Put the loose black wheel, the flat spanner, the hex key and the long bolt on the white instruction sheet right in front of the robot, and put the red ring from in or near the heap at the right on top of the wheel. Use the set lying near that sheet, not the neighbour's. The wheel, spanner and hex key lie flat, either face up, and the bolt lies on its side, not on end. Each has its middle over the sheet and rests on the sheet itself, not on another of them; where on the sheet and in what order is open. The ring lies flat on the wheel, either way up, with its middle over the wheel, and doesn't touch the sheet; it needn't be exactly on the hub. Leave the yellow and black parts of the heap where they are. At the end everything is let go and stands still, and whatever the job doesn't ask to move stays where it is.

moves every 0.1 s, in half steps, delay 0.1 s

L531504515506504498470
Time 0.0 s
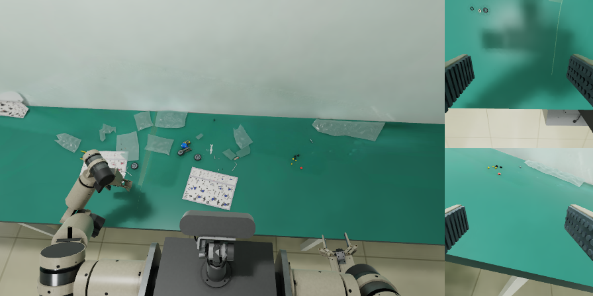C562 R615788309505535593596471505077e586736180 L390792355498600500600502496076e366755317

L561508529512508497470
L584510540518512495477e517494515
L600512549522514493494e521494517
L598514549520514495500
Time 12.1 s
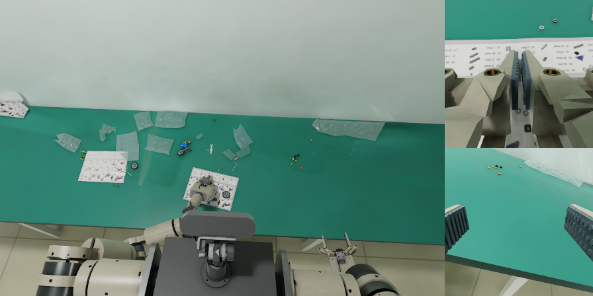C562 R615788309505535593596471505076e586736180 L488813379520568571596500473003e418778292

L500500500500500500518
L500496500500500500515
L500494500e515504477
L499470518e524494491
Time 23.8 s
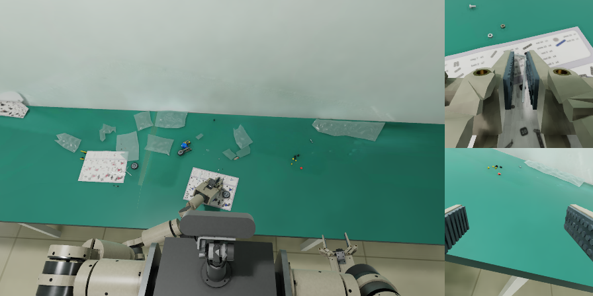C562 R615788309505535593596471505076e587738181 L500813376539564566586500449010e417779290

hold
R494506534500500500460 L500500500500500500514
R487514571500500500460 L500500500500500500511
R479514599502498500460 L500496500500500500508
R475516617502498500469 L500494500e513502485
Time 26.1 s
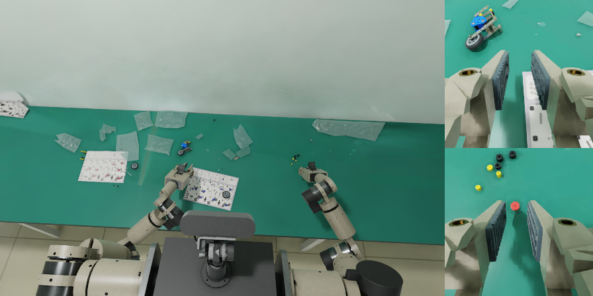C562 R601811393498582557600501503019e622772290 L463798388521565573596500473020e410781290

R499518512
R500512506
R500508502e516494501
R500506500e518492501
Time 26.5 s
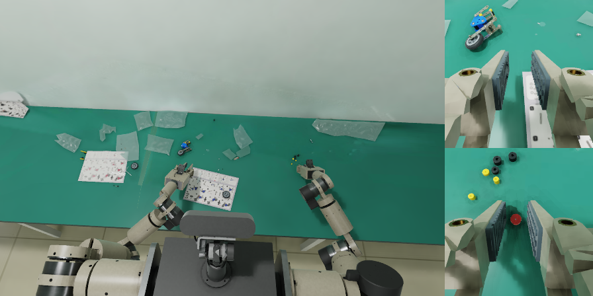C562 R600814394497582557600501503019e621771292 L463798388521565573596500473020e410781290

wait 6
R500502500
hold
hold
hold
hold
R500500500500500498481
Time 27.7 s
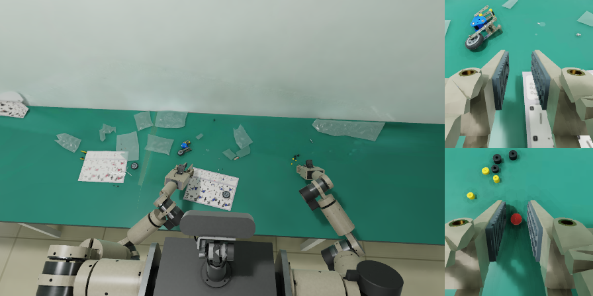C562 R600814395498582557600500503019e623770292 L463798388521565573596500473020e410781290

R500500500500500498481
R498500498500500500489
R498500498500500502492
R498500500500500500492
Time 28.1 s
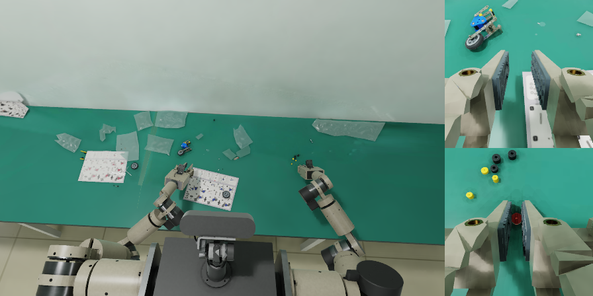C562 R600814394498582557600500503009e623770292 L463798388521565573596500473020e410781290

R500500500500500500492
hold
hold
hold
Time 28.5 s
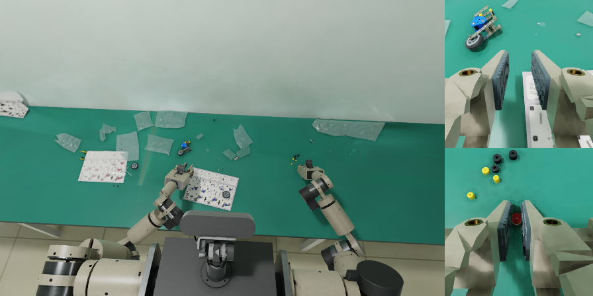C562 R600814395498582557600500503009e623770292 L463798388521565573596500473020e410781290

R500492494
R500484490
R479480477
R456476466
R420478460500492500491
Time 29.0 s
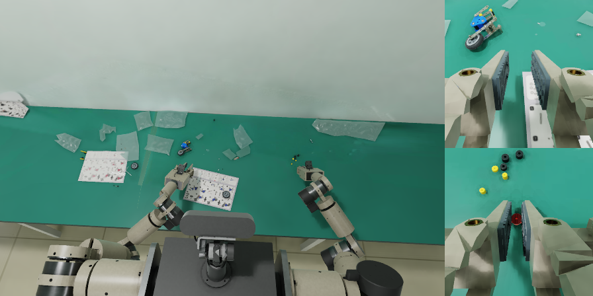C562 R596810390498582557600500503009e621771291 L463798388521565573596500473020e410781290

R394482455500482500491
R386486455500478500491
R384488457500476500491
R382490459500476502491
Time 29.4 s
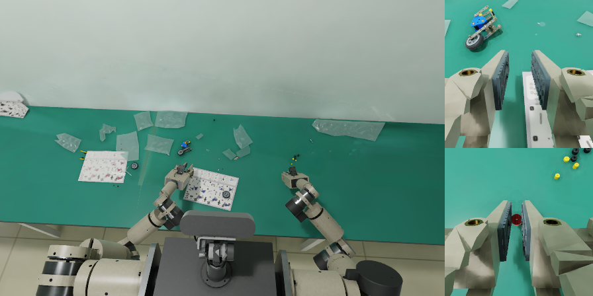C562 R571807380490582556598500519009e612773290 L463798388521565573596500473020e410781290

R378492460500476502491
R378494460500474500491
R380496460500474500491
R382498461500476500491
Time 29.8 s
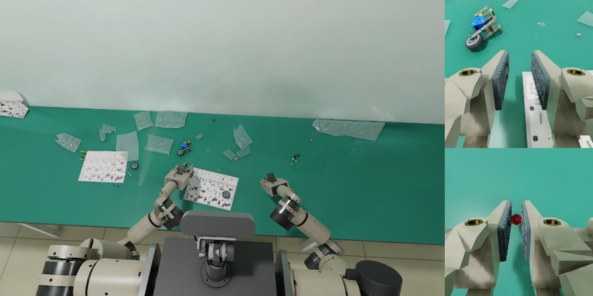C562 R545806371479582553593500537009e602773291 L463798388521565573596500473020e410781290

R378500462500476500491
R380504462500478500491
R386508463500480500491
R405512470500490500491
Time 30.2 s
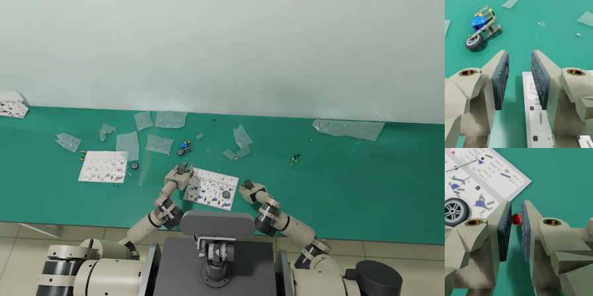C562 R519807363470582549585500552009e590771291 L463798388521565573596500473020e410781290

R423514476
R451518484
R474522491
R490512494
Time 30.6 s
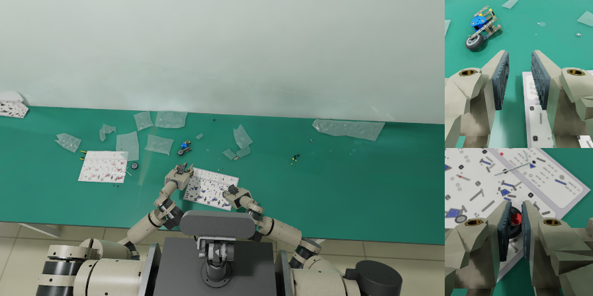C562 R507811360470582549585500553009e582770290 L463798388521565573596500473020e410781290

hold
hold
hold
R498500500500500502514
R500500500500500500510
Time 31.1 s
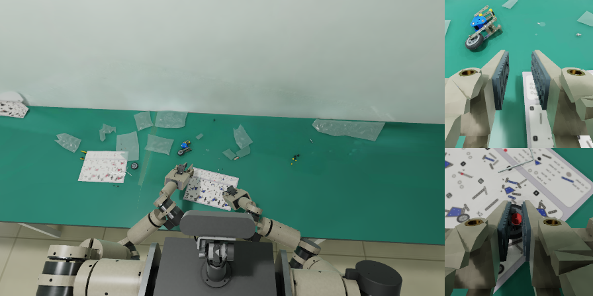C562 R507811359470582549585500553010e582770289 L463798388521565573596500473020e410781290

R502498500500500500508
R498494500
R506472498e509492518
R516448493e511488524
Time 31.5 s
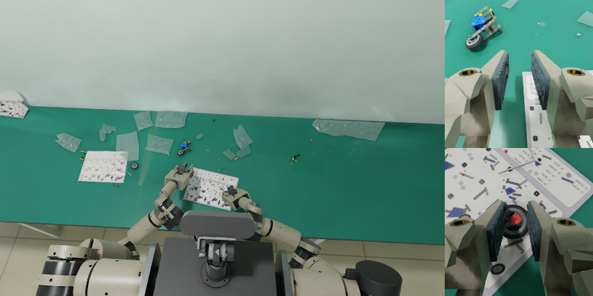C562 R508808359470582548585500553018e583770290 L463798388521565573596500473020e410781290

R543444484502506500500
R565448475500514500500
R565466473500514500500
R565478473500512500500
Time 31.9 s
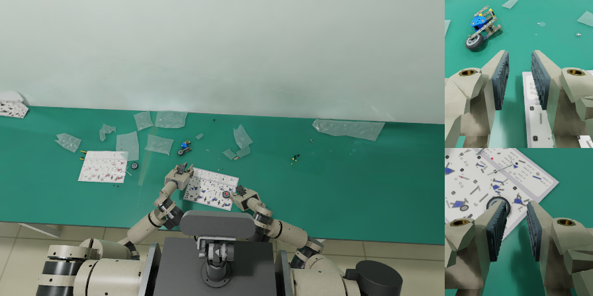C562 R520798354474582551589499546018e586771290 L463798388521565573596500473020e410781290

R553490476500510502500
R539494482500508502500
R522498491
R504500498
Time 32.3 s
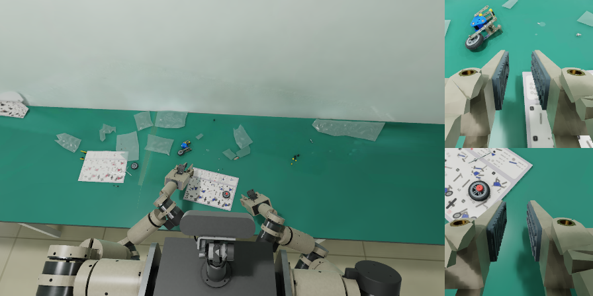C562 R528796350477582552591500541018e590773288 L463798388521565573596500473020e410781290

hold
hold
hold
hold
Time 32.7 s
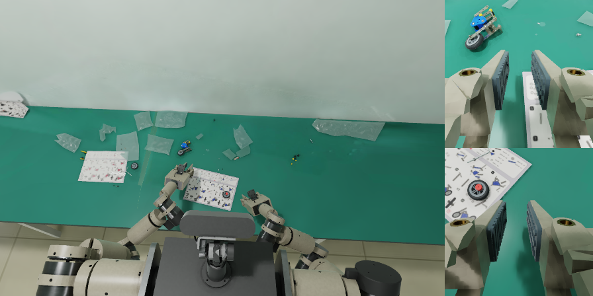C562 R528796350477582552591500541018e590773287 L463798388521565573596500473020e410781290

hold
hold
hold
hold
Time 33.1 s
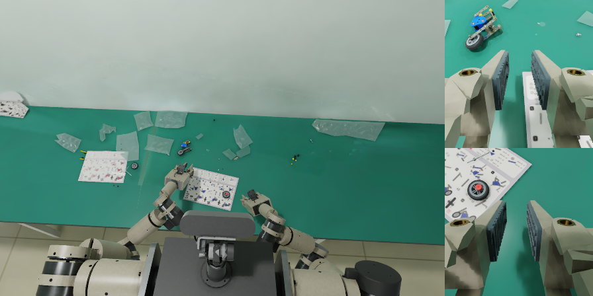C562 R528796350477582552591500541018e590773287 L463798388521565573596500473020e410781290

hold
hold
hold
hold
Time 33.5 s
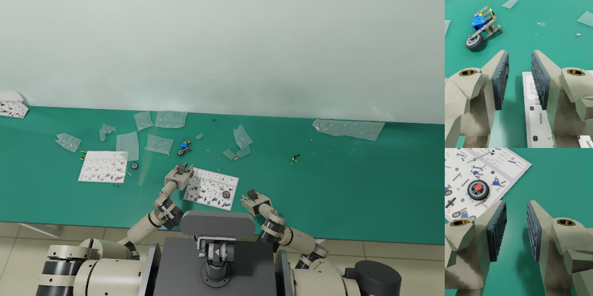C562 R528796350477582552591500541018e590773287 L463798388521565573596500473020e410781290

done
